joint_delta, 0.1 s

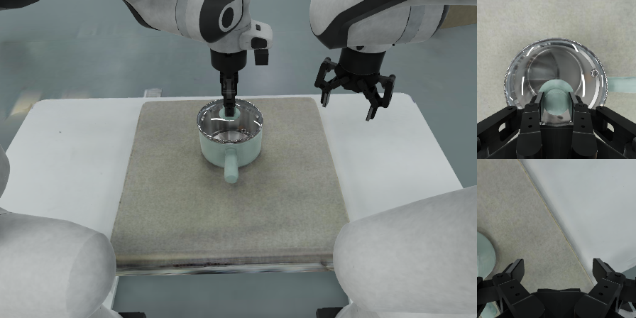R joints 8 -24 -7 -153 -4 129 -12, 384 -247 239, 0 0 -100, -50 -87 0, 85. L joints -10 6 -18 -128 3 132 15, 465 -3 192, -2 1 -100, -100 0 2, 30. Camera -195 -14 722, 68 -1 -74, -2 -100 -1

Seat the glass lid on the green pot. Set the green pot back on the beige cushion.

L500498500489502521498470
